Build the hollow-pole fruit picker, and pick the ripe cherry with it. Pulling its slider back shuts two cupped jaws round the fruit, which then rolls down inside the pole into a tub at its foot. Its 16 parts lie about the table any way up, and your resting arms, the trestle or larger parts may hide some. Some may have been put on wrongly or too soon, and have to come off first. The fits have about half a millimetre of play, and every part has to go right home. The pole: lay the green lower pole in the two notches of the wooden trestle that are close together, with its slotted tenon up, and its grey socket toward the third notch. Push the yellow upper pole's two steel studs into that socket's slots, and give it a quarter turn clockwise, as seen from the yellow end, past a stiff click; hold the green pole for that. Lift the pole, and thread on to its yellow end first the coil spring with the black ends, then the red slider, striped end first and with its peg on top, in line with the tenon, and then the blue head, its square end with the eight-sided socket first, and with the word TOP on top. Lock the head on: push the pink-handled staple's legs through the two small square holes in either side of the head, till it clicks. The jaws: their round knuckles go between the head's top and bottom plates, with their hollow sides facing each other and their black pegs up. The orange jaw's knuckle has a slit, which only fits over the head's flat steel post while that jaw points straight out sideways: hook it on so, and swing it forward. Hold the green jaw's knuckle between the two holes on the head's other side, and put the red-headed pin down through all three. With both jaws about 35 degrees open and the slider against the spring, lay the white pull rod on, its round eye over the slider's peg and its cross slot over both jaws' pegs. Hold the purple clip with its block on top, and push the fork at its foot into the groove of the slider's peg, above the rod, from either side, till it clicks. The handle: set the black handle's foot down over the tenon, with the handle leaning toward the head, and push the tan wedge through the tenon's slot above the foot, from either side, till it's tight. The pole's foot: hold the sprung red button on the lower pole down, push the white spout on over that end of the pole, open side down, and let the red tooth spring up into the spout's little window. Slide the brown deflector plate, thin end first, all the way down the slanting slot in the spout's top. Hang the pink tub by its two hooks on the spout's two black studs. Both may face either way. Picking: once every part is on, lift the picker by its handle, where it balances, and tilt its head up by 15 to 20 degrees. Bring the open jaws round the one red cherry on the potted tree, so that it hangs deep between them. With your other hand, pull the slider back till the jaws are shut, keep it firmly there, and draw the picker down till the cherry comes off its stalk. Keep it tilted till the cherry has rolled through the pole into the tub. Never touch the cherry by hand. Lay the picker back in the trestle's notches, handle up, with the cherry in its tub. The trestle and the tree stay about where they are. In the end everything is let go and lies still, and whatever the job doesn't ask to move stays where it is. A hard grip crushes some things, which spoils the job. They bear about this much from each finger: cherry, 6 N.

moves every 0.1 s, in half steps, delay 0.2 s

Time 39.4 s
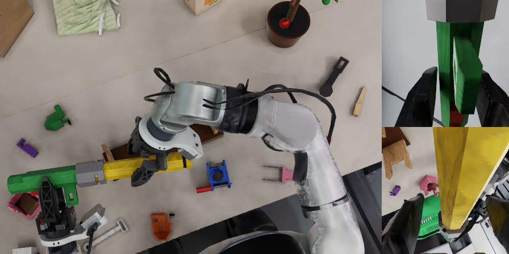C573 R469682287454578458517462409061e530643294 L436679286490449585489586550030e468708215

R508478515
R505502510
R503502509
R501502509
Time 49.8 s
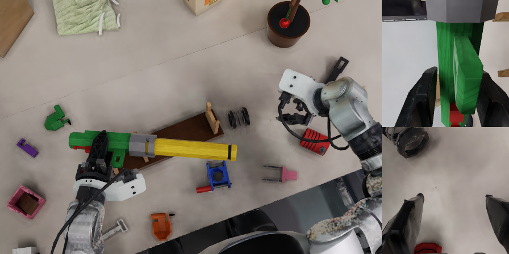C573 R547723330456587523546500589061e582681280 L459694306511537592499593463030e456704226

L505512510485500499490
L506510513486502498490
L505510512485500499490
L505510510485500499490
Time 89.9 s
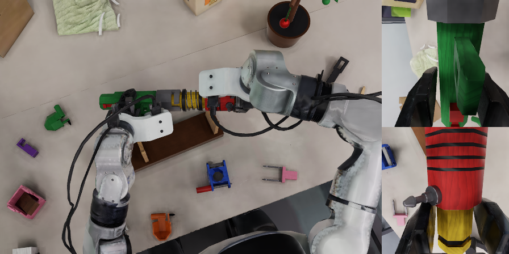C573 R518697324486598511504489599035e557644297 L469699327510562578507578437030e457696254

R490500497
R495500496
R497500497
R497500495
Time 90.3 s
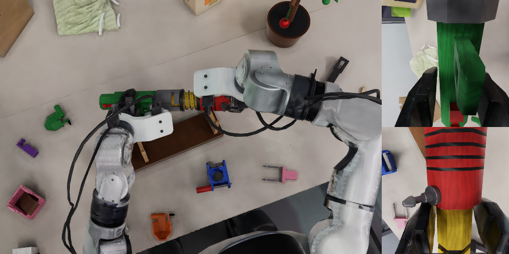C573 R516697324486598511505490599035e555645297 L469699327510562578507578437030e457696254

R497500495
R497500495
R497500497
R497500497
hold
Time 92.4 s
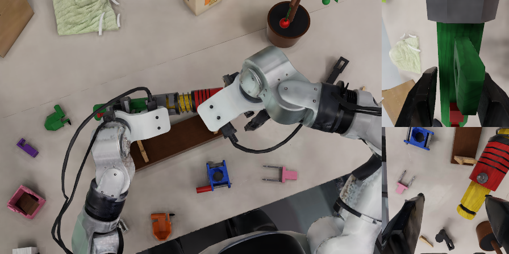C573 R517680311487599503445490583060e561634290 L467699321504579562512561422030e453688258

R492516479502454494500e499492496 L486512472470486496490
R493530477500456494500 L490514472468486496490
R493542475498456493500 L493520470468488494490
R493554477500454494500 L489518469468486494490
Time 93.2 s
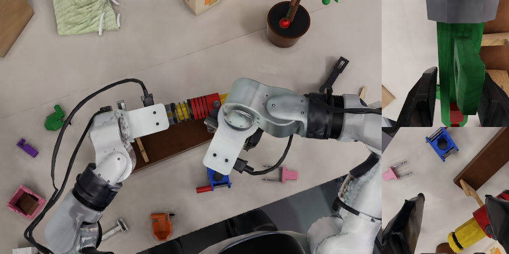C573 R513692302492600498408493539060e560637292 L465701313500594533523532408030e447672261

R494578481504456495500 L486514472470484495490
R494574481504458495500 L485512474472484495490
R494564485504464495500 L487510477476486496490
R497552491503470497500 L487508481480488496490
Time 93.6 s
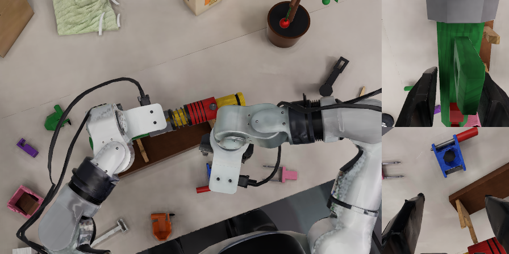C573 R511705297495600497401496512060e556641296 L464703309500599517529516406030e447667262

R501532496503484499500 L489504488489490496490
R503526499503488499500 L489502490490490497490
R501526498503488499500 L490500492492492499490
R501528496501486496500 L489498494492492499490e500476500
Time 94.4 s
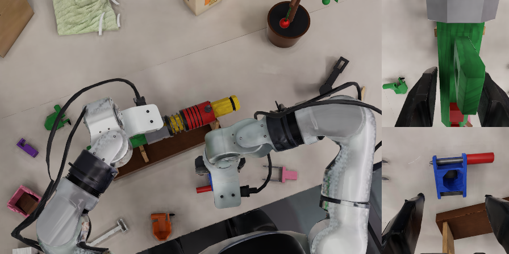C573 R510715294498600498401498489060e550647298 L463704305501600503534502406030e448661263

R503520499501492498500 L492498498497492497490
R504516501 L494496500499494497490e503478499
R503510503 L496494501e503478499
R503506503 L494496500
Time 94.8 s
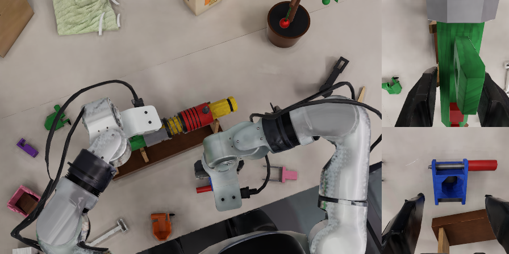C573 R510718293499600497401498484060e549648299 L463705304501600501535500406030e448660263

R505504504 L492502499
R506504502 L491498501
R506504502 L495496503
R503504503 L497496501
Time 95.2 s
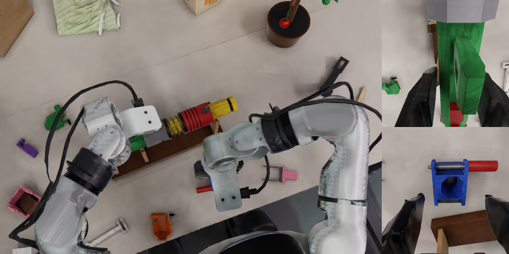C573 R510718293499600497401498484060e549648299 L462705304502600500537499407030e448658263

hold
hold
hold
hold
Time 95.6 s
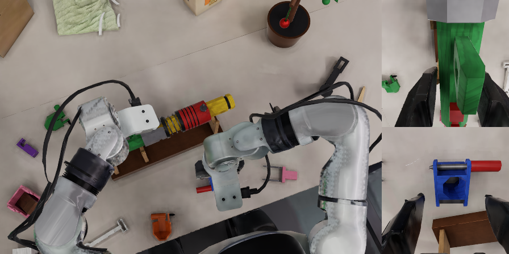C573 R510719293499600498401499484060e549648299 L462704304502600501537500407030e448658262

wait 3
L500502500499500504490
L499502497498498506490
L499504497498498506490
L499508497
L500508500e506484502
L502510501e506482502
L504512495
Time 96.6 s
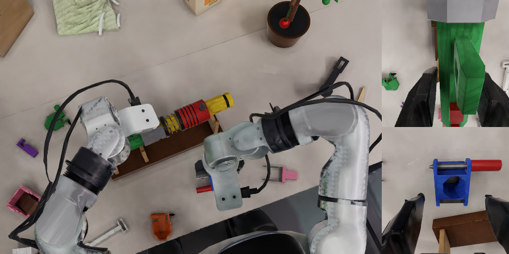C573 R510719293499600498401499484060e549648299 L461705305499600501539501408030e448657263

L500516494
L499514497
L499518497
L499518496
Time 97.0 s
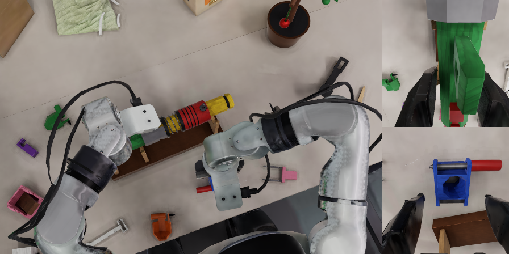C573 R510719293499600498401499484060e549648299 L461706305499600501539501408030e449655263

L501520498
L503520499e503498503
L503518499e503496503
L501518496
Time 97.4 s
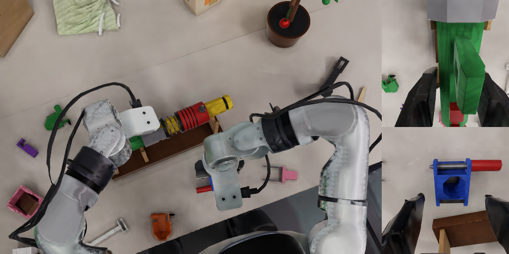C573 R510719293499600498401499484060e549648299 L461708305499600501539501408030e449656263

L501520496
L501520498
L500500500500500500490
hold
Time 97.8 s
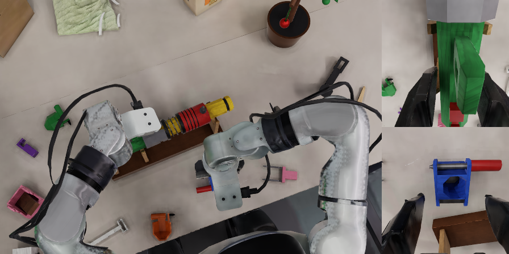C573 R510719293499600498401499484060e549648299 L462709304500600500539500408030e449656263

hold
hold
L498508499
L498514499499502504490
L498514499
L496520499
L500500500500500500490
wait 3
L499502497
hold
L499504497
L499506497
L499508497
L499512497
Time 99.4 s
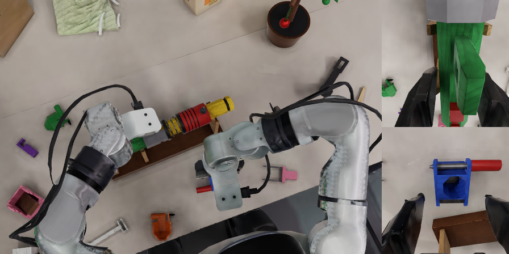C573 R510719293499600498401499484060e549648299 L462709304500600500539500408030e449656263

L499518497
L499522497
L500500500
hold
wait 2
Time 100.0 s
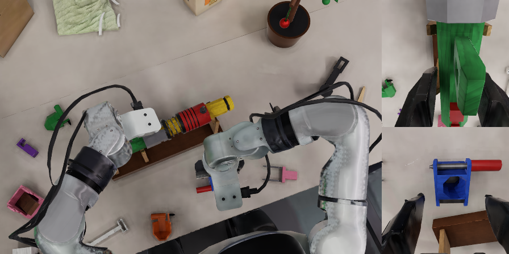C573 R510719293499600498401499484060e549648299 L462709304500600500539500408030e449656263

hold
L501500498499502497490
L499498496499504497490
L499498496
L499500496
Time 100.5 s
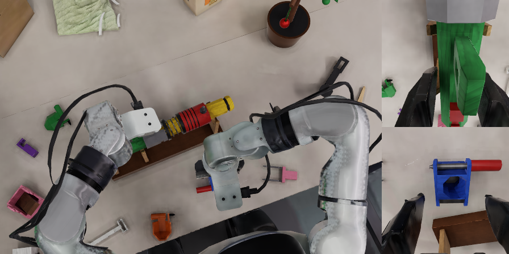C573 R510719293499600498401499484060e549648299 L462709304501600500538500407030e449656263

L501504498
L501508498
L501514498
L501516498
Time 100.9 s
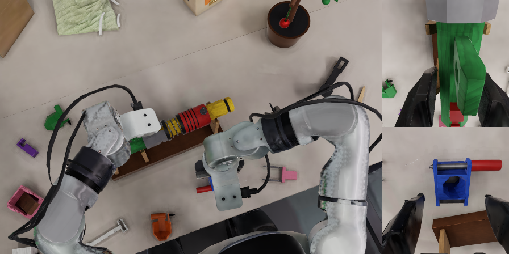C573 R510719293499600498401499484060e549648299 L462710304501600500538499407030e449656263

L503512499
L503510499
L503514499
L503514499
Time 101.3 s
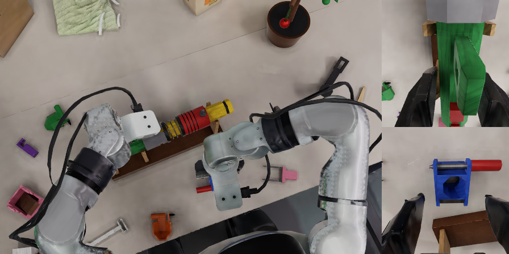C573 R510719293499600498401499484060e549648299 L461712304501600500538500407030e449657263

L504512499
L504514501
L504510501
L502508501
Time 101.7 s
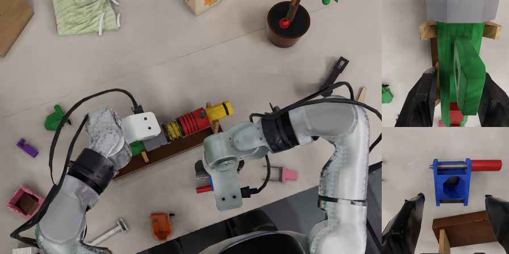C573 R510719293499600498401499484060e549648299 L461715304501600500538500407030e449658263

L503510499
L503510499
L503510499
L500500500
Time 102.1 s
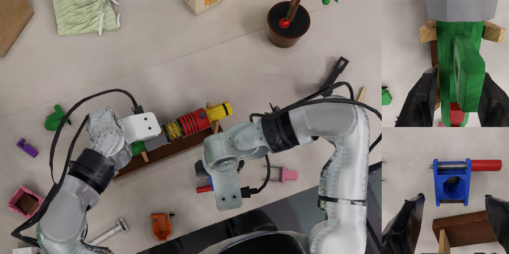C573 R510719293499600498401499484060e549648299 L462715304501600500538499408030e449659263

hold
hold
hold
hold
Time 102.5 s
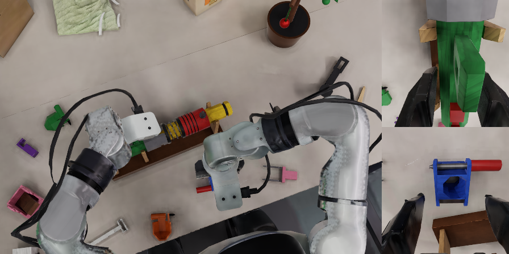C573 R510719293499600498401499484060e549649299 L462715304502600500538499407030e449659263

R501520503514500502500
R503536505524498504500
R503532505522498503500
R501528509518498504500
R501526509514500502500
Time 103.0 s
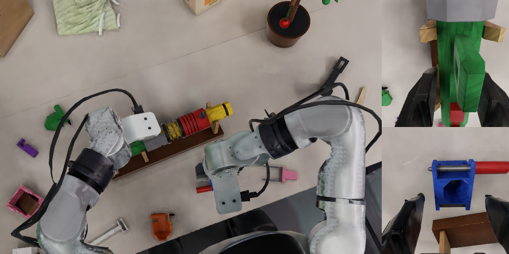C573 R510723294498600507401499484060e547650299 L462715304501600500537499407030e449659263

R503528505514498502500
R503520505510500501500
R501516504506500502500
R501516504
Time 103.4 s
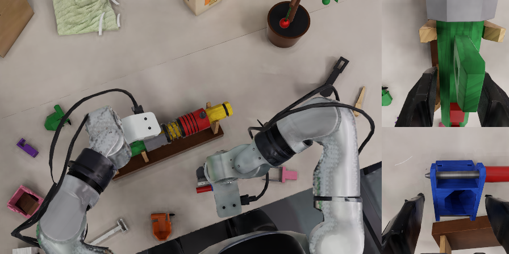C573 R511728295496599514401499484060e546653300 L462715304501600500537499407030e449659263

R501518504
R501516504
R499516504
R499510504
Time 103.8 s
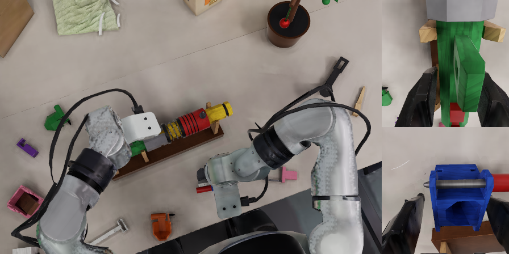C573 R511730295496599514401498484060e545655300 L462715304501600500537499407030e449659263

R499506502
hold
hold
R500500500501498498460
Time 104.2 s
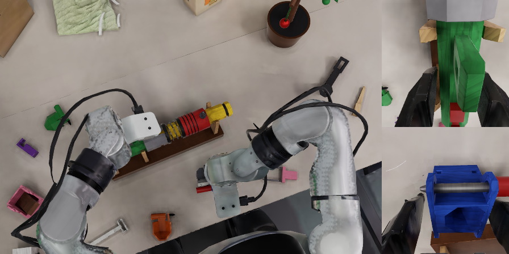C573 R510732296496599515401498484060e544656300 L462715304501600500537499407030e449659263

R502500501501498498460
R502500501500498500460
R500500500502498501462
R502500501502500501461
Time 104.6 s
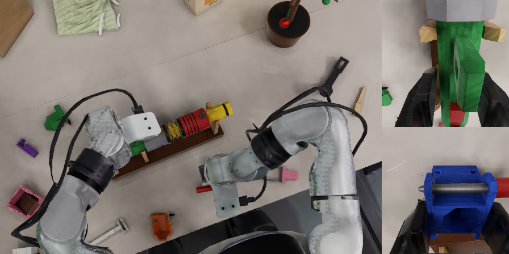C573 R510732296496599515401498483040e544656300 L462715304501600500537499407030e449659263

R501500503502500501461
hold
hold
hold
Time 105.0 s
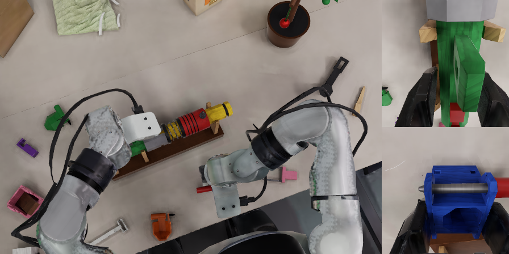C573 R510732296495599515402498483040e544656300 L462715304501600500537499407030e449659263

hold
R502492501 L500500500500498500514
R502482501 L500500500500498500513
R500482500498502499490 L503470499502500501511
R496486494496502501490 L503436499506502500500
R496488494495504503490 L505416497506504500500
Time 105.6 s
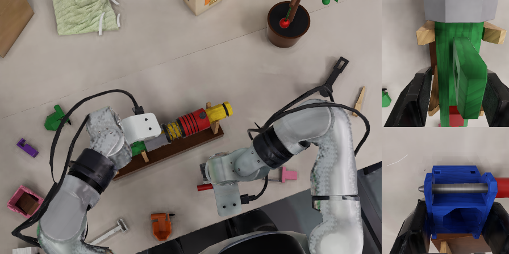C573 R510730297495598517401498483040e545655300 L461715304501600500538500407042e448658263

R494490498494506504490 L516428490516512497500
R494490498494506504490 L524442485525518493500
R492492498492506504490 L531458481532526492500
R492494498492506504490 L538464485536528493500
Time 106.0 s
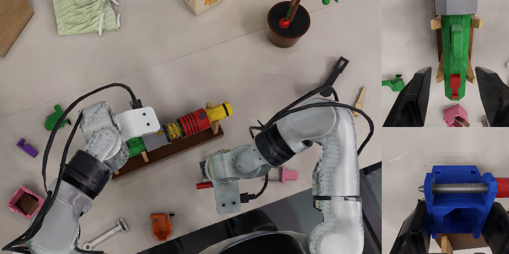C573 R510728296495599514401497485040e546654300 L462702303502600509533508406042e446652258

R492494499492506504490 L538472485536530493500
R492494498492506506490 L537478483536530493500
R494494498492506506490 L537482483536530493500
R495494496492506506490 L539484483539530491500
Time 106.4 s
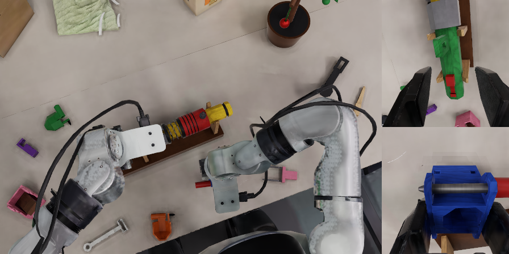C573 R510728297493599512401495489040e547654300 L467697300509595529519527406042e441652248

R492494498492506506490 L539488483539530491500
R492496498492508506490 L539492483538530493500
R492496498492508506490 L541496484538532493500
R492494498492506504490 L539498483538532493500
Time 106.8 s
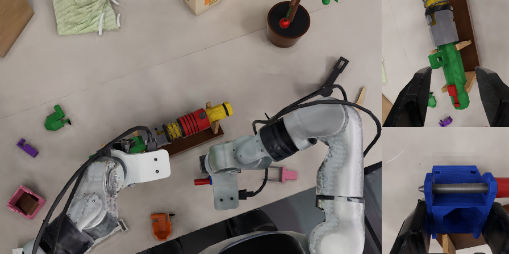C573 R509727298491599509401492492040e549653300 L472695297519586548506548412042e438653238

R490494497492506504490 L537504485538530493500
R490494497492506506490 L539508483538530493500
R492494498494508506490 L538518481535530495500
R492492498494508506490 L536524480537530495500
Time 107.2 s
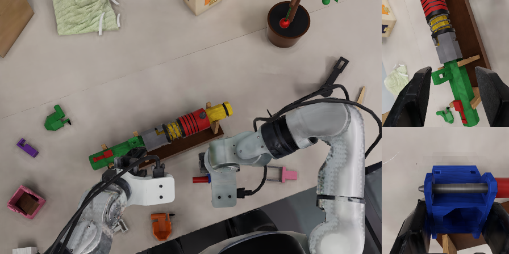C573 R509727298490599506401490496040e550654300 L477696294531572562496567425042e438654229

R490492497492506506490 L534528479537530495500
R490492497492506506490 L535532478536530493500
R490494497492506506490 L533534477535530495500
R492494498492508506490 L528538478535528495500
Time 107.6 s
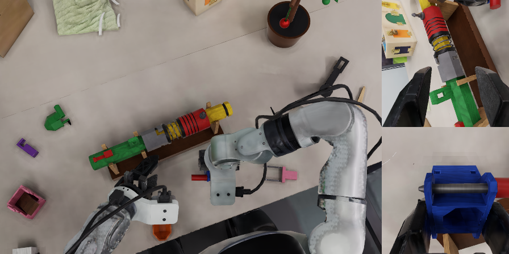C573 R508726298488599504401488500040e551654300 L482701291545555571488582444042e438656225

R492494498494506504490 L521526481524518497500
R492494498494504504490 L518524485520516496500
R492494498494504504490 L518522485520516496500
R490494497494504506490 L518528483518516495500
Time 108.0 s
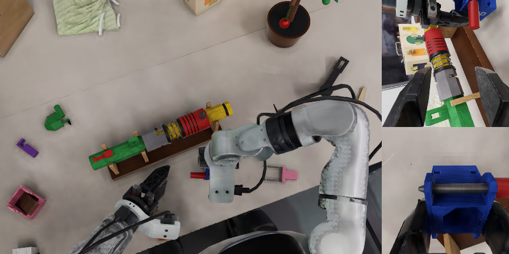C573 R508725299487599502401487503040e552654300 L486706288555540573484591462042e437661227

R492494498494504504490 L511518487511510497500
R493494496496502505490 L508516488509508499500
R493496496497502503490 L508514488509508499500
R493496496497504503490 L511518485509508497500
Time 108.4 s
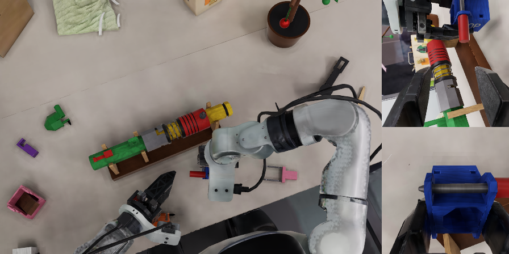C573 R507725299485599501401485505040e552654300 L488709287561532572482595473042e436665228

R492496498495504503490 L511516487509508497500
R493496496495502503490 L511516487509508497500
R496496499 L508516488509508499500
L506512489
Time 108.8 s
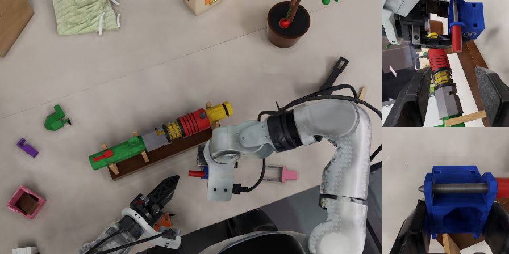C573 R507725299484599499402484507040e552654300 L490711286566525571483597482042e436667229

L502508492
L502504494
L502504494
L502504492
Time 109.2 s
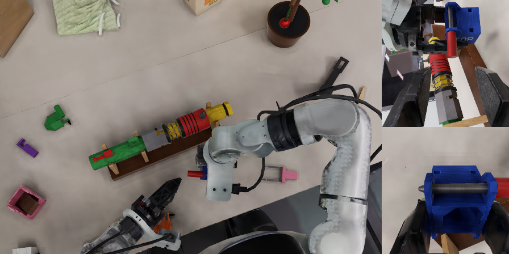C573 R506724298484599499402484507040e552654300 L490713285568523570482597485042e436669230

L502502492
L504502495
L503500497
hold
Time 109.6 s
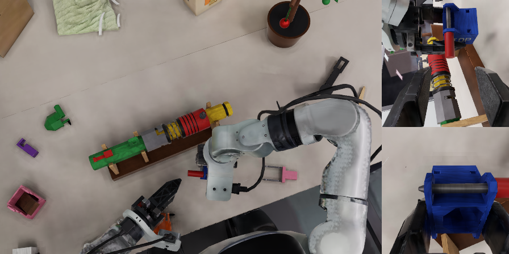C573 R506724298484599499402484507040e552654300 L490713284568524570482597484042e436669230

hold
hold
hold
hold
